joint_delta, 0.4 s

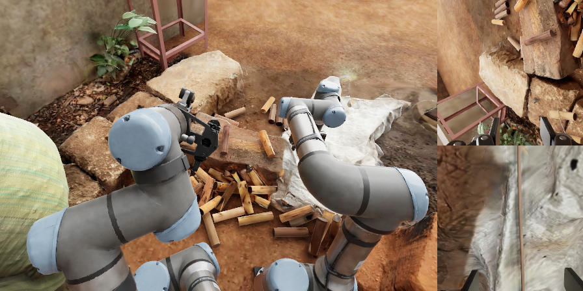R joints -96 -109 -90 -85 93 -8, 519 -389 166, -25 8 -96, 0 -100 -9, 88. L joints -68 -46 -95 -86 69 130, 315 91 628, 73 -9 -68, -59 40 -70, 46. Camera -103 31 1100, 57 -4 -82, -3 -100 3

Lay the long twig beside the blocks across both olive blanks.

R499494502500500497496 L500500500500500500501
